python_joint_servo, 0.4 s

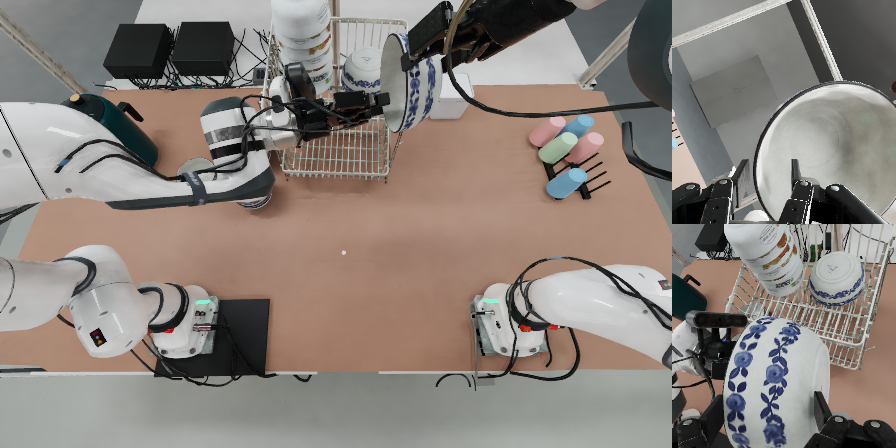R joints 7 -34 28 -105 25 108 21, 309 -114 651, 36 43 -82, 33 -89 -32, 76. L joints -56 -6 5 -127 -136 126 76, 349 -72 538, 8 -98 20, -42 15 90, 40. Camera -55 18 936, 36 1 -93, -1 -100 -2
right.servo_j([0.115, -0.600, 0.497, -1.827, 0.442, 1.890, 0.360])
right.gripper.move(0.076)
left.servo_j([-0.978, -0.110, 0.093, -2.222, -2.368, 2.206, 1.330])
left.gripper.move(0.040)

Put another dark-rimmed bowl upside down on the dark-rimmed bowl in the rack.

right.servo_j([0.113, -0.593, 0.499, -1.814, 0.442, 1.889, 0.365])
right.gripper.move(0.037)
left.servo_j([-0.977, -0.107, 0.094, -2.227, -2.365, 2.207, 1.326])
